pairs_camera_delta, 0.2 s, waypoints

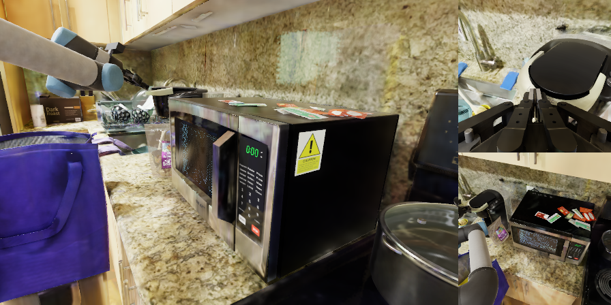R -326 -254 964, 60 28 75, 72 22 -66, 1. Camera 349, 3 -96 -28

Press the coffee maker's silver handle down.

position x=-28 y=-50 z=-46 rotation rx=-0.6 ry=+0.0 rz=+0.2 grip=+40
